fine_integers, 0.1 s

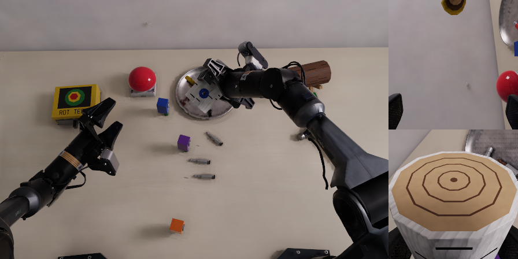R 431 -50 221, 46 53 -72, -30 -67 -68, 70. L 352 194 214, 83 -55 -9, -7 6 -100, 97. Camera 1 1 876, 43 0 -90, -2 -100 0
43122,-4979,22070,-23394,5992,-4408,6997,35202,19436,21376,-9081,17109,-15573,9687

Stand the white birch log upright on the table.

43396,-860,23027,-22602,5589,-3252,4979,35516,19255,21469,-9133,17051,-15682,9795
